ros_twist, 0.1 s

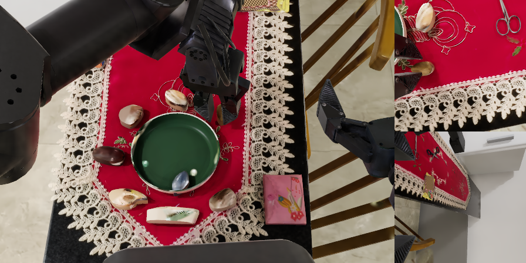R 479 -217 204, 95 15 -25, 15 -99 -2, 103. L 525 -27 29, 7 -7 -100, -26 -96 5, 21. Camera 0 -5 879, 50 1 -87, 0 -100 -1

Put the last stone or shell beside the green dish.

right_twist: {linear: {x: 0.000, y: 0.000, z: 0.000}, angular: {x: 0.00, y: 0.00, z: 0.00}}
right_gripper: {position: 0.103}
left_twist: {linear: {x: -0.134, y: 0.069, z: 0.088}, angular: {x: 0.05, y: 0.06, z: 0.46}}
left_gripper: {position: 0.020}
